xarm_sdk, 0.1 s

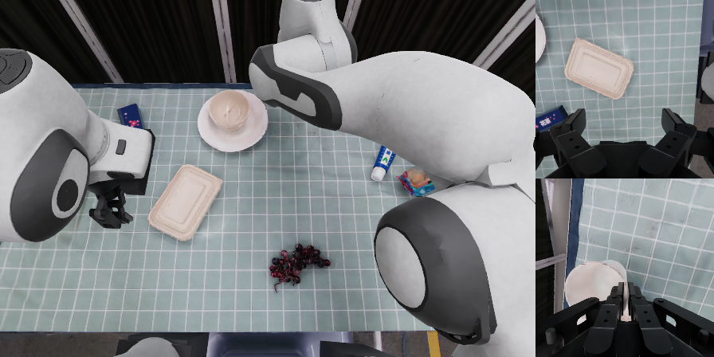R 661 -18 158, 9 4 -99, -96 -26 -10, 5. L 326 257 297, -1 -1 -100, -100 -3 1, 85. Camera 156 1 867, 36 2 -93, 8 -100 0
right.set_servo_cartesian([660.9, -17.6, 157.7, -174.3, 0.8, -74.6])
right.set_gripper_position(50)
left.set_servo_cartesian([326.2, 257.4, 297.0, 179.2, -0.4, -88.0])
left.set_gripper_position(850)

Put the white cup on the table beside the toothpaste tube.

right.set_servo_cartesian([644.6, -102.3, 162.9, -173.9, 0.4, -74.5])
right.set_gripper_position(4)
